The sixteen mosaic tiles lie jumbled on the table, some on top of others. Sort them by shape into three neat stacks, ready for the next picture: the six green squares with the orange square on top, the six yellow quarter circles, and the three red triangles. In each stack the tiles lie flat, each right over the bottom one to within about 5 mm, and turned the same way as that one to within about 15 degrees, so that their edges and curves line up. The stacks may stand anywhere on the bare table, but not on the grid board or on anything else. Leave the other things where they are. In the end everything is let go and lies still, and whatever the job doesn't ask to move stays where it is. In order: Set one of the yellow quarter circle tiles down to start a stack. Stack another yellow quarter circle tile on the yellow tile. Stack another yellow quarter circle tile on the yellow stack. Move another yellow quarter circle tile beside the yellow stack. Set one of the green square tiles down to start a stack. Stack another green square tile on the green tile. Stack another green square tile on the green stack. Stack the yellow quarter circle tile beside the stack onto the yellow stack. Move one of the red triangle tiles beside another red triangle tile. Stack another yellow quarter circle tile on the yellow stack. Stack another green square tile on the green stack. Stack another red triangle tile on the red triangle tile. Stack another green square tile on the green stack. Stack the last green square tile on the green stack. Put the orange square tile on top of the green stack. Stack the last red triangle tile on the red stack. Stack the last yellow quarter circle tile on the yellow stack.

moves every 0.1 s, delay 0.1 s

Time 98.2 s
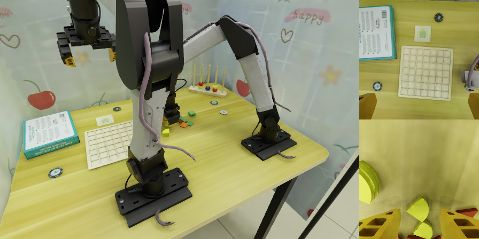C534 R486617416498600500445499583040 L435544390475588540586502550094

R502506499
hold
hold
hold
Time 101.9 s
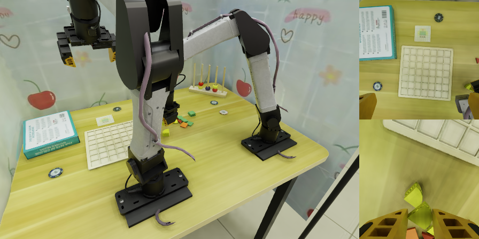C534 R483607400493600501426495568024 L435544390475588540586502550094

R507525499499500493500
R506520499500500494500
R506517499500500494500
R506517499500500494500
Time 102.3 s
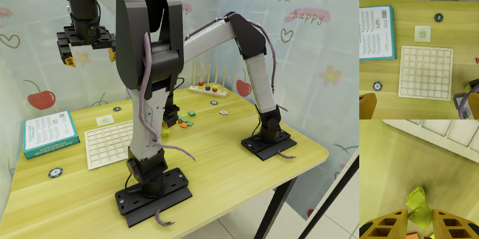C534 R483609400496600500426496567024 L435544390475588540586502550094

R505517499500500495500
R505516499500500495500
R505515499500500495500
R504513499500500496500
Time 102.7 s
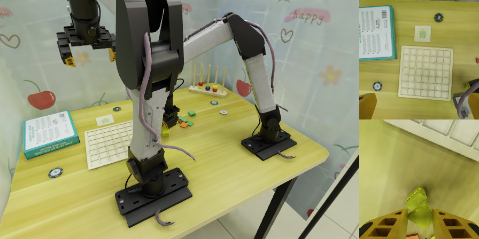C534 R484612400498600500426498567024 L435544390475588540586502550094

R503507499
R502503499
R502502500
R502502500
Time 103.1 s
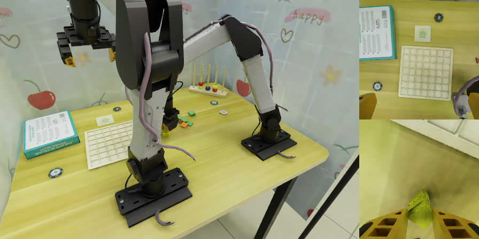C534 R484613400500600500426500567024 L435544390475588540586502550094

R502502500
R502502500
R502502500
R502502500
R502502500
R502502500
R502502500
R502502500
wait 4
R500499500500500500517
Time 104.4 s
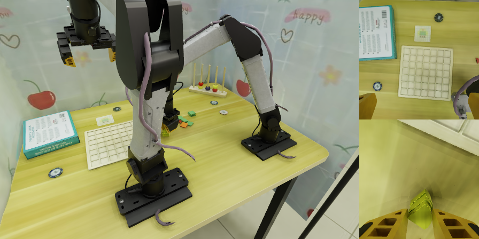C534 R485614400500600500426500567024 L435544390475588540586502550094

R500500500500500500517
R500500500500500500510
hold
hold
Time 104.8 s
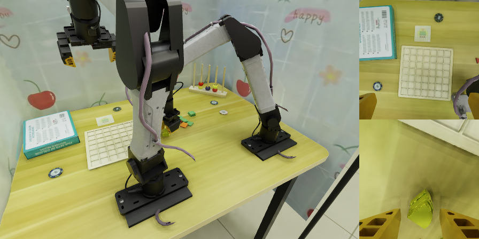C534 R485614400501600500426500567040 L435544390475588540586502550094

hold
R498493500500500502500
R496486500500500505500
R494478501500500507500
R493470501500500509500
R494470507500510510500
R496473514500520511500
R504480526497541510500
R509485538495558510500
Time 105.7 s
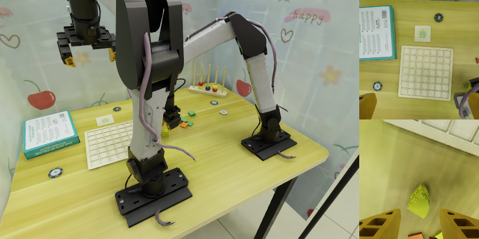C534 R485610402495600501436496577040 L435544390475588540586502550094

R511484544493569510500
R510483542491574511500
R509484540489575512500
R510486539488576513500
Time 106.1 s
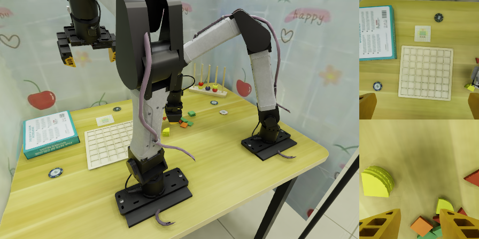C534 R491610417490599502503498600040 L435544390475588540586502550094

R510489539486576512500
R510490539485576512500
R506490532487564511500
R504489524489552510500
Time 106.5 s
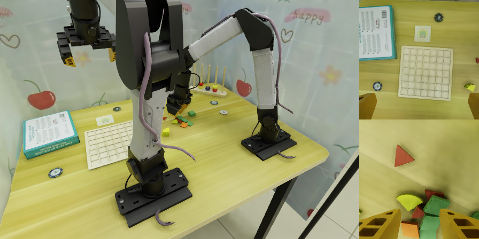C534 R497612429485599501570510570040 L435544390475588540586502550094

R499486513494532509500
R497484507497518508500
R495483504499509507500
R495483505500505507500
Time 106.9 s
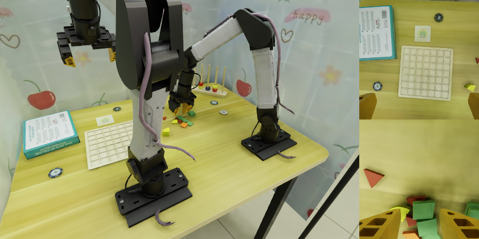C534 R498613431483599501585514550040 L435544390475588540586502550094

R495483505501503507500
R495483505501502507500
R496486505501501505500
R498492503
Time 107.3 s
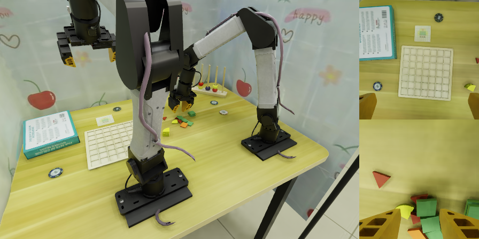C534 R497610432478598502586519548040 L435544390475588540586502550094

R498498501
R498498501
R498498501
R498498501
R498498501
R498498501
R498498501
R498498501
R498498501
R498498501
hold
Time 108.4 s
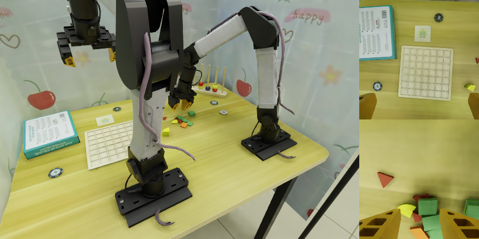C534 R497609432477597502586519547040 L435544390475588540586502550094

hold
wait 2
R503511498498500497500
R506521496497499494500
R507527494496499493500
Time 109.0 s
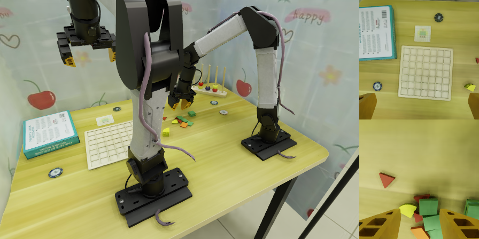C534 R497609432477597502586519547040 L435544390475588540586502550094

R508532493495499491500
R507527493496499492500
R506522494497499494500
R505516496498499496500
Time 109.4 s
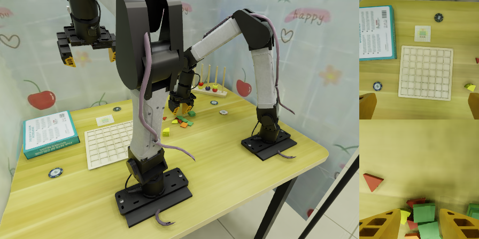C534 R498614432482598499587516547040 L435544390475588540586502550094

R505514497498499496500
R505514496498499496500
R504514496498499496500
R504513496498499496500
R504513496498499496500
R503510497499499497500
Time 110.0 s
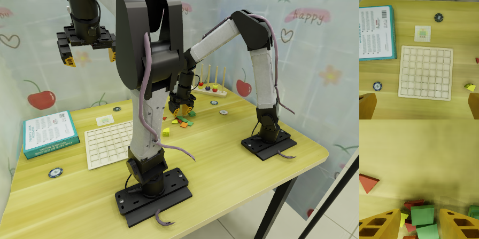C534 R499617431485599497587515547040 L435544390475588540586502550094

R502505498
R502503498
R501502499
R501502498
R501502498
R501502498
R501502498
R501502498
R501501499
R502501499
R502501499
R501501499
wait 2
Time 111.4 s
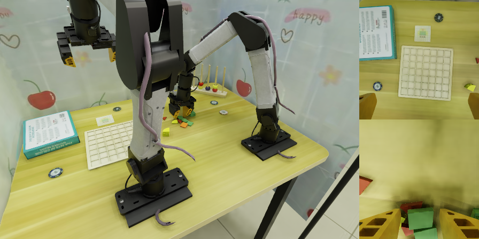C534 R499618431486599497587514547040 L435544390475588540586502550094

hold
R501501500499500500480
R501500500500500500480
R500500500500500500489
R501500501500500500495
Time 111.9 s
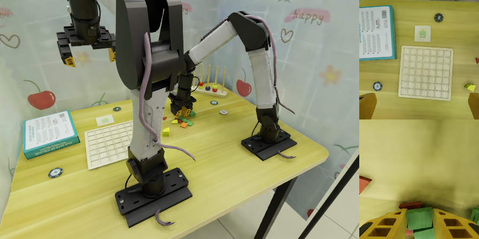C534 R499618431486599497587514547024 L435544390475588540586502550094

R500500500500500500495
R500500500500500500495
R499493502501501502505
R498487503502501504500
R496479505503501506500
R494471507504501509500
R501465512505501505500
R509464515506501499500
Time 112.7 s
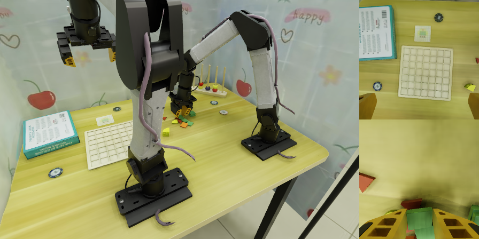C534 R499615431483599498586516548024 L435544390475588540586502550094

R519468521507502493500
R519468532510502492500
R517471535512502493500
R515476533512501493500
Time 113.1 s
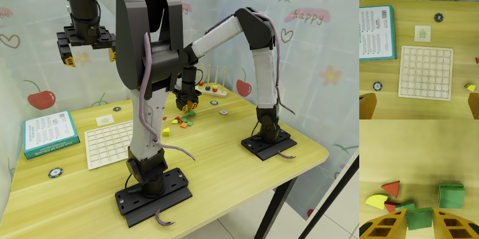C534 R508610434498600499588502547024 L435544390475588540586502550094

R507480526510501497500
R500483521508501500500
R497485516506501502500
R496485514505501502500
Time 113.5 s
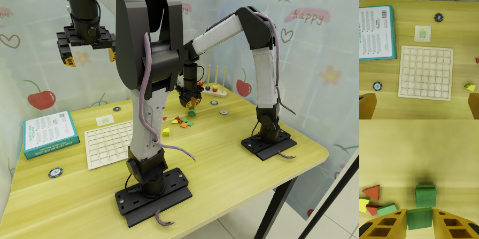C534 R511609437503600503588496548024 L435544390475588540586502550094

R496486513505501503500
R495486513505502503500
R496488510504501503500
R497490506503501502500
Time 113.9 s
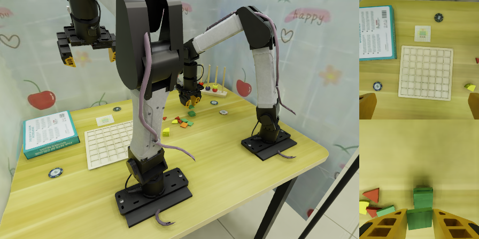C534 R510607439503600506588495547024 L435544390475588540586502550094

R499493503
R499494501
R499495501
R499497500
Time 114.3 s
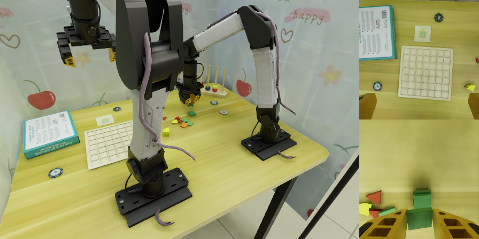C534 R510606440502600508588495547024 L435544390475588540586502550094

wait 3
R504510499498500497500
R508519497496500494500
R509525496495500493500
R510530495494500491500
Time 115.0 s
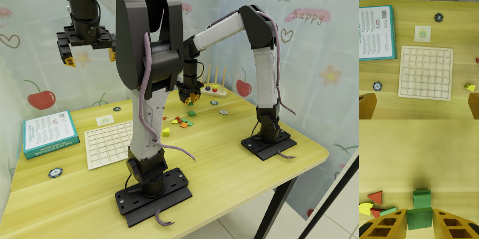C534 R510606440502600508588495547024 L435544390475588540586502551094

R510530494493500491500
R509527494494500492500
R508521494495500494500
R506518494496499495500
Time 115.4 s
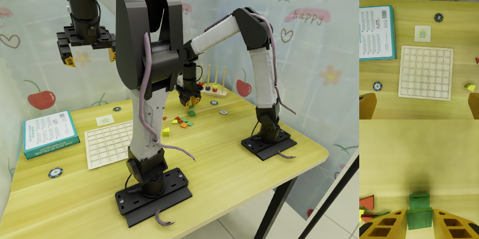C534 R511610440506600505588493546024 L435544390475588540586502550094

R506517495496499495500
R507517494496499495500
R506517494496499495500
R506517495496499495500
R506514495497499496500
R504509496498499497500
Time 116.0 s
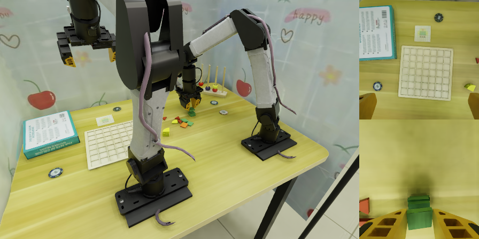C534 R512613440509600503588491547024 L435544390475588540586502551094

R504505496
R503504497
R502503497
R501501498
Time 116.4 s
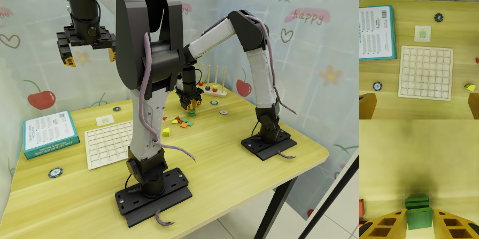C534 R513614439510599502588490547024 L435544390475588540586502550094

hold
hold
hold
R500500500500500500516
R500500500500500500516
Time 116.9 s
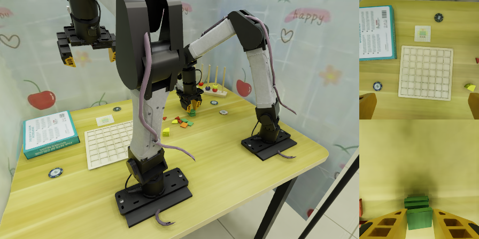C534 R513614439510599502588490547030 L435544390475588540586502550094

R500500500500500500510
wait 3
R498493501501500502500
R496487502502500504500
R494479503504500507500
R492471505506500509500
R482472499505504511500
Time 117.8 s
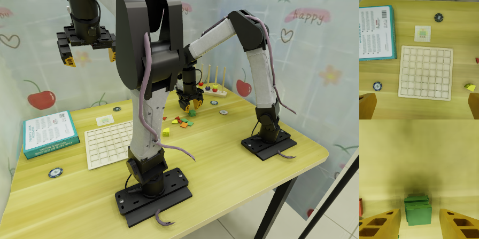C534 R513612439509600503588491547039 L435544390475588540586502550094

R473477493504508512500
R461485485501513513494
R449487480500517515494
R448491481500519515500
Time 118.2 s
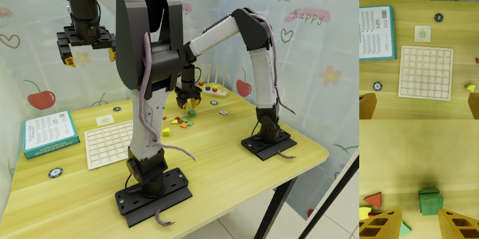C534 R506610435502600505591496541034 L435544390475588540586502550094

R452498483498519514500
R468499490498514509500
R479495496498510507500
R484490500500506506500
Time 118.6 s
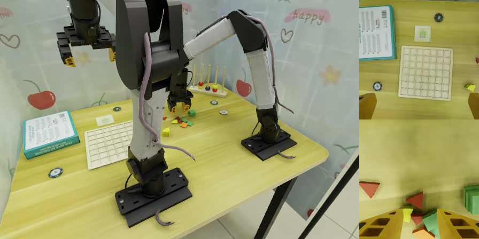C534 R498612431496600503596503529034 L435544390475588540586502550094

R484489502501504506500
R484489502501503506500
R485489502501502506500
R488491501501501505500
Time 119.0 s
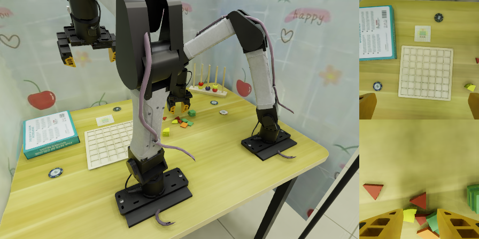C534 R495611431493600504596506526034 L435544390475588540586502550094

R493494499
R496496500
R497497500
R499497501
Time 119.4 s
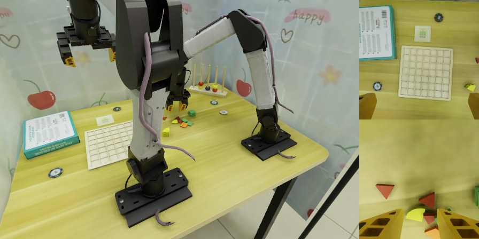C534 R494610431491600504596507525034 L435544390475588540586502550094

R500498500
R500498501
R500498501
R500498500
R500498500
R500498500
R500498500
R500498500
R500498500
R500498500
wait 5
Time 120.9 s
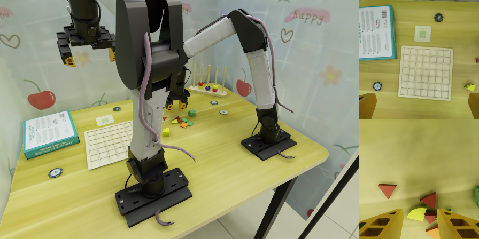C534 R494610431490599504596508525034 L435544390475588540586502551094

hold
R503510499498500497500
R505520498497499494500
R506526497497499492500
R508531496496499491500
R508530497496499491500
R507525497496500492500
R506520498497499494500
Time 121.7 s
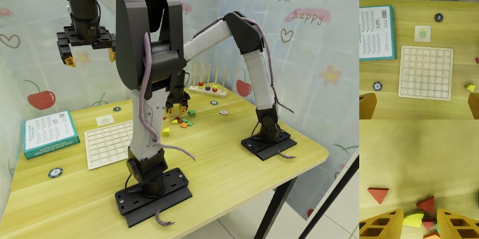C534 R495614430495600502597504525034 L435544390475588540586502551094

R505517498498499495500
R504515498498500495500
R504515498498500495500
R504515498498500495500
R504515499498500495500
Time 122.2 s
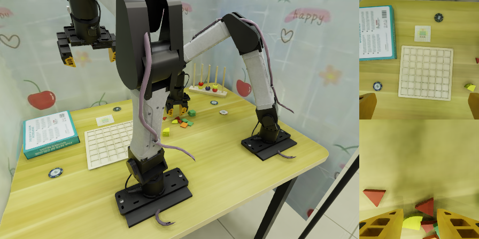C534 R495616430496600502597503525034 L435544390475588540586502551094

R504512499498500496500
R502506500
hold
hold
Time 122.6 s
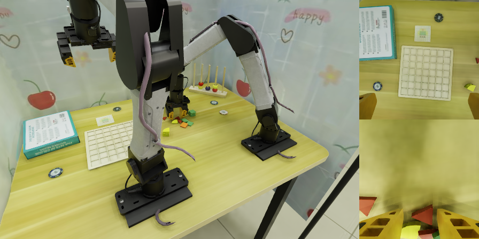C534 R495618430499600500597501525034 L435544390475588540586502551094

hold
hold
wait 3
R501500500500500500481
R501500500500500500481
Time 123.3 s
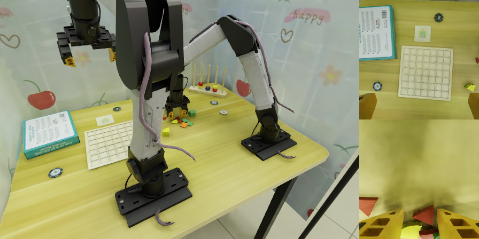C534 R495618430499600500597501525025 L435544390475588540586502551094

R501500500500500500491
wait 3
R499494501501500502506
R497487502502500504500
R495479502503500506500
R493471503504500508500
R486468503503509508500
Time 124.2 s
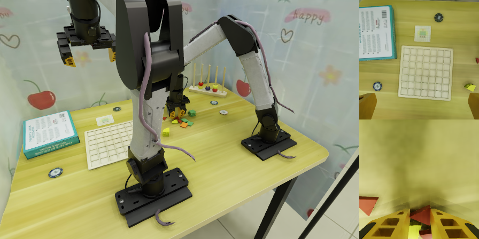C534 R495617430498600501597502526020 L435544390475588540586502551094

R479469503502519507500
R468474502500532506500
R461481500499540506500
R464494498497541504500
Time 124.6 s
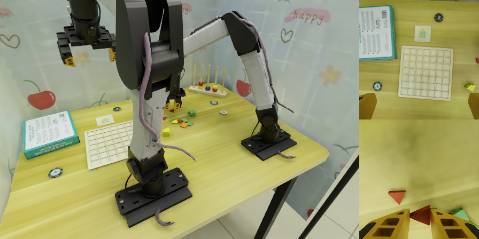C534 R486608432491600504600509504020 L435544390475588540586502551094

R472502496496540501500
R484502497497529500500
R490500498499518501500
R495499498499510501500
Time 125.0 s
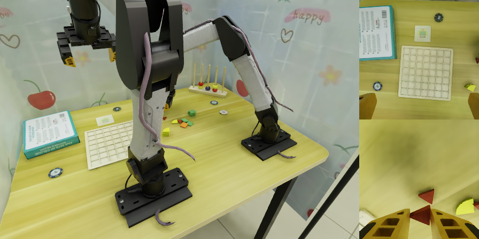C534 R480609431492600503597508476020 L435544390475588540586502551094

R497499498500506501500
R497499498500503501500
R498500498
R498500498
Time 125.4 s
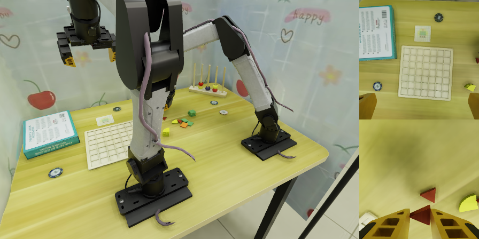C534 R480608431492600503595509471020 L435544390475588540586502551094

R499500498
hold
hold
hold
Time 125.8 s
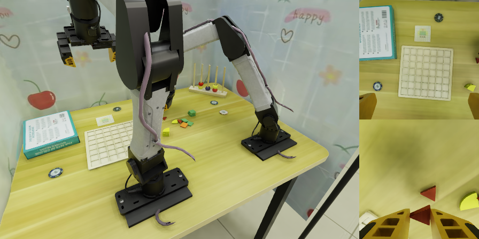C534 R479608431492600503595509470020 L435544390475588540586502551094

hold
R502510499499500497500
R503519498498501495500
R504524497498501494500
R504523498498501494500
R503515499499500496500
R502510500
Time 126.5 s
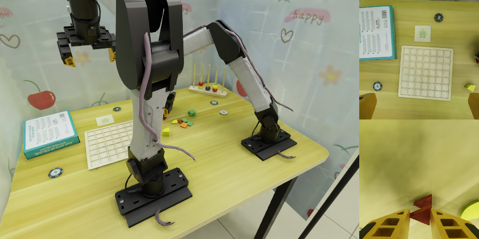C534 R480615430498600501595502469020 L435544390475588540586502551094

R500505501
R501503500
R501503500
R501503500
R501503500
R501503500
R501503500
R501503500
R501503501
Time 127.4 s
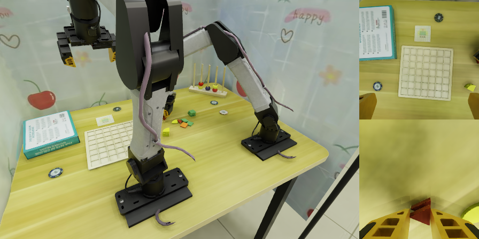C534 R481616430499600500595501469020 L435544390475588540586502551094

R501502501
R502501500
hold
hold
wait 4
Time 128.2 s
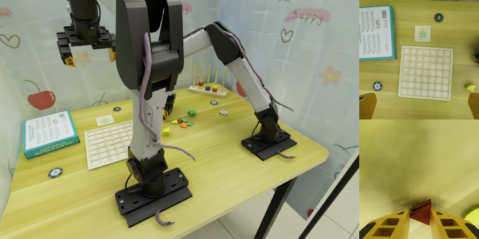C534 R481617430499600500595501469020 L435544390475588540586502551094

hold
hold
hold
hold
R500499501500500500521
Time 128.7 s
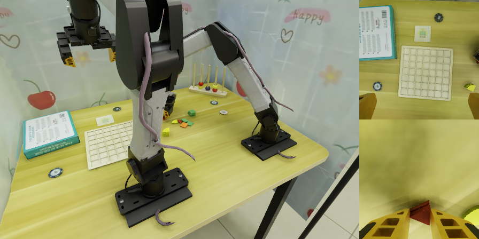C534 R481617430500600501595500469020 L435544390475588540586502551094

R500499501499500500521
R499499501500500500512
hold
hold
